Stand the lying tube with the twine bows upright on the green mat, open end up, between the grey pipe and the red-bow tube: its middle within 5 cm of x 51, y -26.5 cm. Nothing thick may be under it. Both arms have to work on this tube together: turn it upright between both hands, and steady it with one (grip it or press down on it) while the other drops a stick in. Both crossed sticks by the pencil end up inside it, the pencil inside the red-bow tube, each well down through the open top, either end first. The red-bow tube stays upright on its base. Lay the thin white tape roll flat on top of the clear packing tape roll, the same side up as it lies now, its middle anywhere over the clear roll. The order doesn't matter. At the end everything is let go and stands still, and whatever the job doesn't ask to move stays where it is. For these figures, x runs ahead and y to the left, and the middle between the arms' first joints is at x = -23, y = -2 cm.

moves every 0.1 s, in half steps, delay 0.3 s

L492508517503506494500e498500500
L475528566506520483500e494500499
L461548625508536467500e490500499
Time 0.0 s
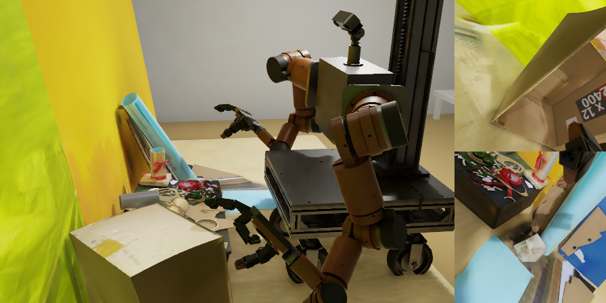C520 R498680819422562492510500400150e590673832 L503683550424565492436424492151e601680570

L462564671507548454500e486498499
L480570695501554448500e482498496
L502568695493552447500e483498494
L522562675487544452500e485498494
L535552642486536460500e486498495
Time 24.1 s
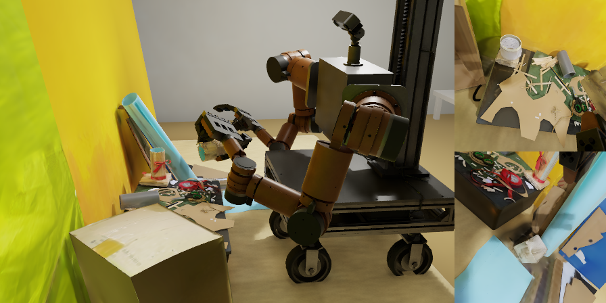C520 R496680818423562490512498401150e587673832 L488656676466591524425458552053e567670575

R353442388481454504500e392496509
R357422370483448504500e386486510
R374402358485446505500e382476510
R397388353487444507500e384466510
R422380357489444509500e394458511
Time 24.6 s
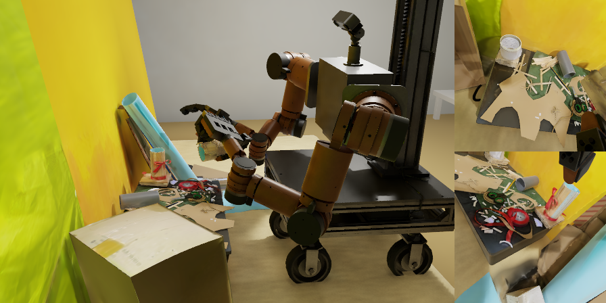C520 R462671794433558454546484413150e565672834 L488656676466591524425458552053e567670575

R449380370493446507500e406454512
R475390391495454506500e424454512
R493406411497462506500e439458508
R502432440499472506500e459468508
R502458466500484504500e475480505
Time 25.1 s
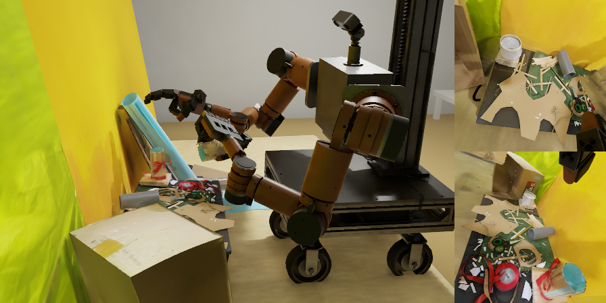C520 R440642756464549421584480450150e538663837 L488656676466591524425458552053e567670575

R501484488e490492501
R500496498
hold
hold
hold
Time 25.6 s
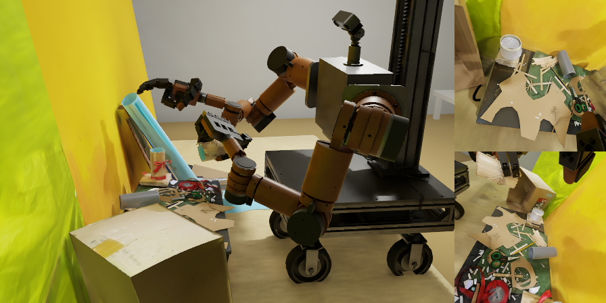C520 R440629744477548415592483465150e529657838 L488656676466591524425458552053e567670575

R503504494500498500500e500500500
R506514477498492496500e498500498
R513528455497484490500e496498496
R523540436497476486500e492496495
R534552421496470481500e490494495
R546562410493464475500e489494493
R558570404491460469500e489494491
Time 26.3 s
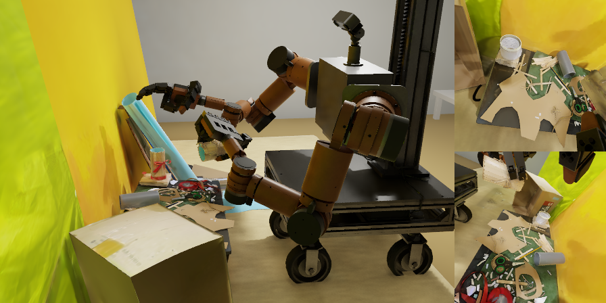C520 R442634737488547413594477475150e529657838 L488656676466591524425458552053e567670575

R570574403492458465500e487492489
R582576406490458459500e485490488
R591576417489458453500e485490488
R600574424487458448500e485490488
R603566438486462442500e485490486
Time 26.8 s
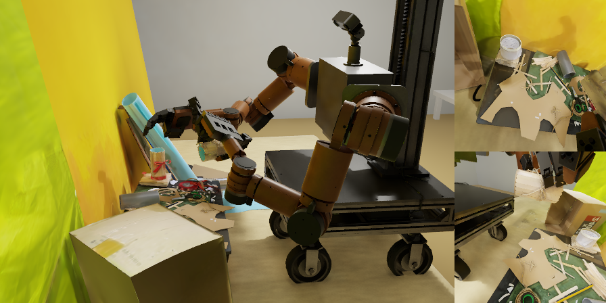C520 R459652711534536413585449512150e526655836 L488656676466591524425458552053e567670575

R600554452488464440500e485490486
R596546464489466436500e485488486
R589534475489472432500e485488486
R578522484489476432500e485488486
R565512493489478432500e485490486
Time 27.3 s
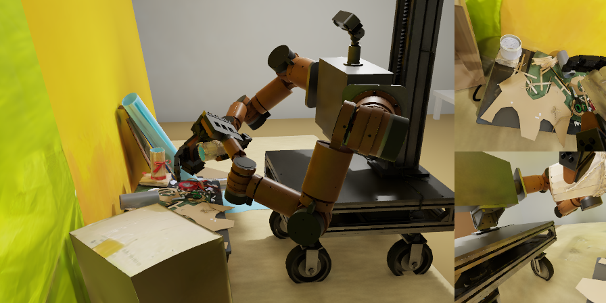C520 R487669694573493432536419546150e522652832 L488656676466591524425458552053e567670575

R550506501493480435500e487488489
R534496506493486435500e487488489
R521492508494488441500e489490491
R513490509494490443500e489490489
R501488512495492449500e491492491
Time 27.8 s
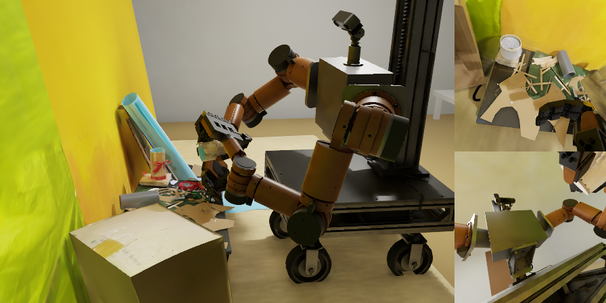C520 R505673691562439451469423556150e518649829 L488656676466591524425458552053e567670575

R495486514497494453500e493492493
R491488511496496459500e493492493
R491490509498496466500e495494493
R491490509499498474500e496496496
R491492507498498482500e496496498
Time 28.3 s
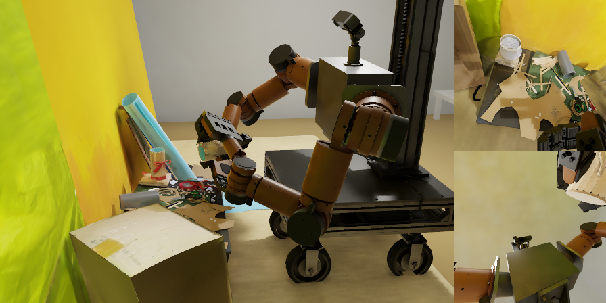C520 R506669694527413458432452555150e515647826 L488656676466591524425458552053e567670575

R494496503499498490500e498498496
Re500500500
hold
hold
hold
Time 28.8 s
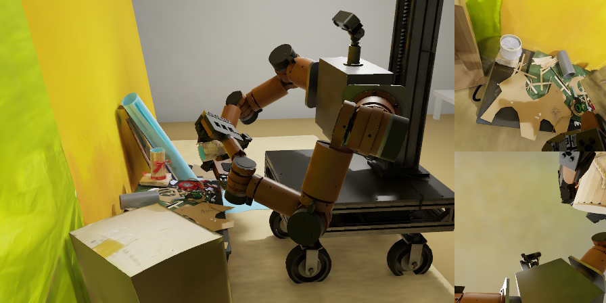C520 R504667696511409460423466555150e514646825 L488656676466591524425458552053e567670575

hold
R503482492500500500482
R506466485498502500482
R508458483498502500481
R508458483500500500482
R506458485500500502481
R506458483500500500482
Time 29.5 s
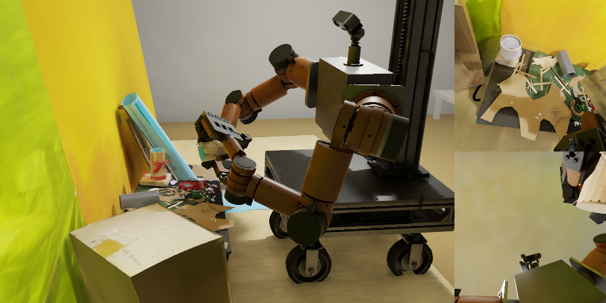C520 R505662693511409460424467555123e514645826 L488656676466591524425458552053e567670575

R503476490498500500460
R502494498498500502460
R500500500500500500493
hold
hold
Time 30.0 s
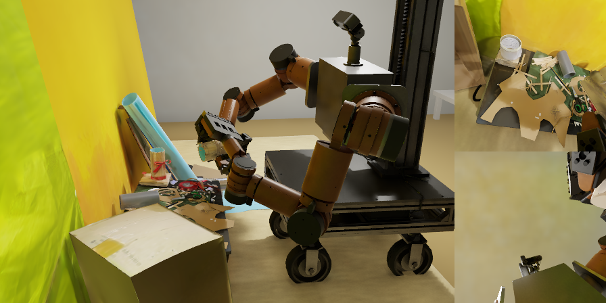C520 R506654690511409461424467556059e511641826 L488655676466591524426458552053e567670575

hold
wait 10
R496506496499504514500 L494496499499504514500
R493510493495508530500 L488490497495508530500
R495512493493510531500 L492488499493508531500
R499514494493510531500 L498488504493510531500
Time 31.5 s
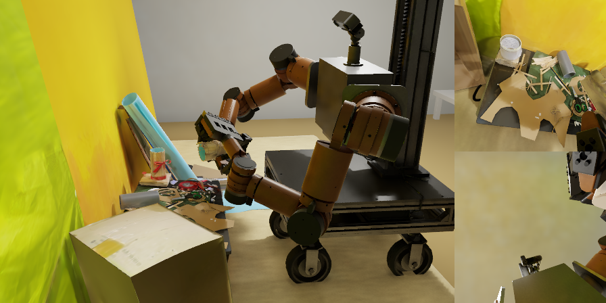C520 R506654690513409461425465556055e512642826 L488655676464590524427457553053e567670575

R500514496493510531500 L500488504493510531500
R498512496491510529500 L500488504493510531500
R496512496491510531500 L502488504492510533500
R496512496493512531500 L502488504493510531500
R494512495493512531500 L502490504493510531500
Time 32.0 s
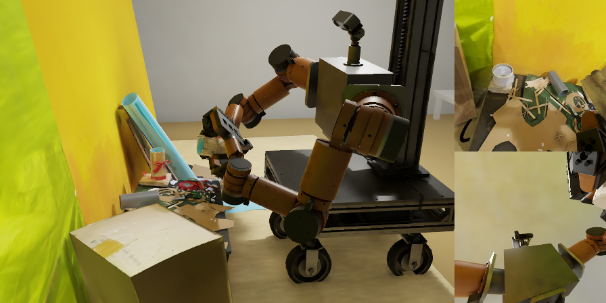C520 R505657688538415465445448565055e518650825 L487652676439576523449441562053e564669574

R494512495491510531500 L502490504492510533500
R493512493491510529500 L504490504493510531500
R491510493493510529500 L504488504493510531500
R490510495493512531500 L506490505492510533500
R490510495491512531500 L506490503492510533500
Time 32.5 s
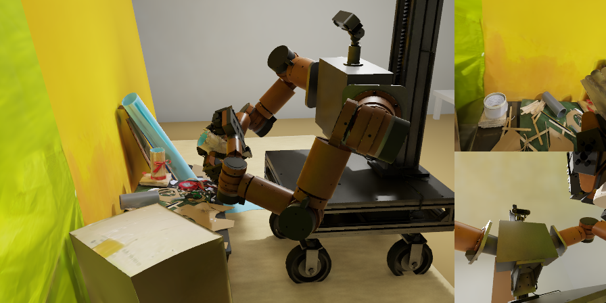C520 R504661687561428466470440574055e529661821 L487649677420555525476433570053e560667573

R490508495491510529500 L506490503493510531500
R490506495493510529500 L506492505493510531500
R492504497496506516500 L504496502494506517500
R492502497495506514500 L504496502494504515500
R492504497494508523500 L506494503496506524500
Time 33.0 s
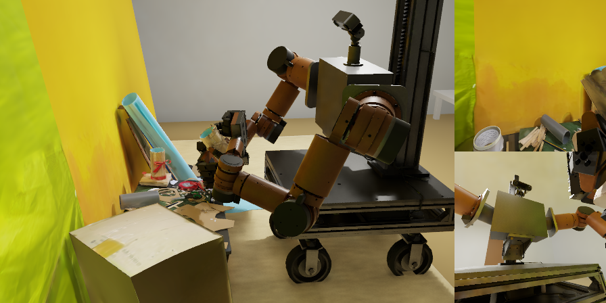C520 R502664686577448464497440580055e539668813 L489646678409530530504435576053e556665571

R492504497494506519500 L506496503496506520500
R492504497496506516500 L506498503494506517500
R492502497496506516500 L506496503496506518500
R492502497494506515500 L504496502496506518500
R492502497497504514500 L504498502496504516500
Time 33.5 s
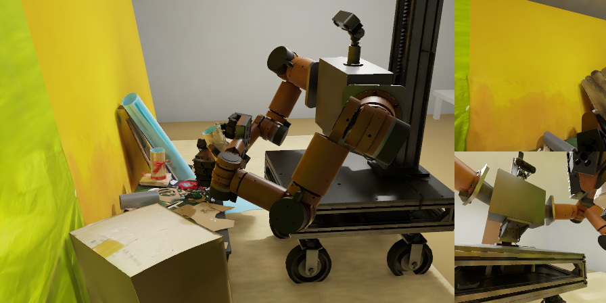C520 R500665685584461461512444582055e543670807 L490645679407514534520441578053e554663569

R494500497497504512500 L504498500497504514500
R496500498497504514500 L504498500497504512500
R494500499497504512500 L504498502497504510500
R494500499497504510500 L504498502497504510500
R494500497497504510500 L504498500497504512500
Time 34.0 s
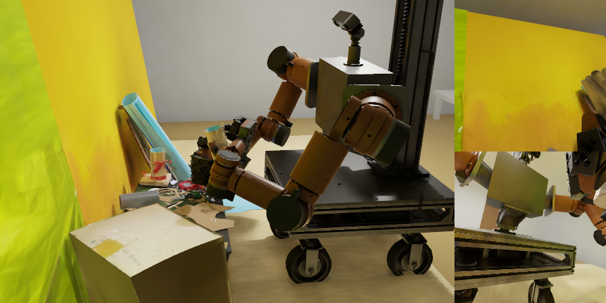C520 R499666684587473458524450583055e545671803 L492644680408501538532448579053e552661568

R496500498497504508500e492496499 L502500500497502510500
R496500500497502508500e490494501 L502500502499502510500
R498502500499502510500 L504500502499504510500
R494500497499504512500 L504500500497504510500
R494500499497504510500 L504498500497504512500
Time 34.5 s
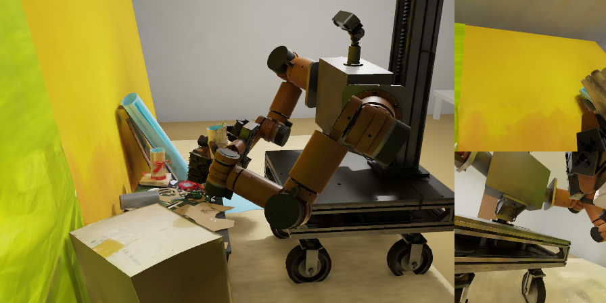C520 R498666684588480456532455583055e544670801 L492644680409493541540453579053e550660567

R494500499497504510500 L504498500497502512500
R496500498497502510500 L504500500497502510500
R498500498497502506500 L502500500499502506500
hold
Re491496507
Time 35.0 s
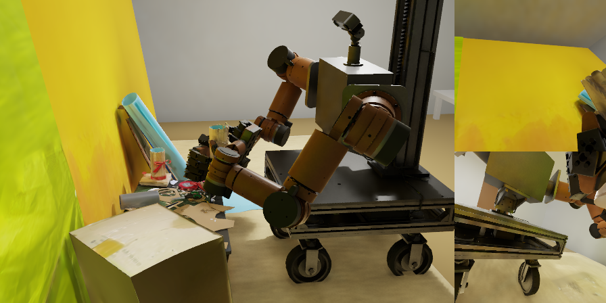C520 R496666684588489454539460583055e544670799 L494644680412484544547460579053e549659566

Re491496507
hold
hold
hold
R500500500500500500540
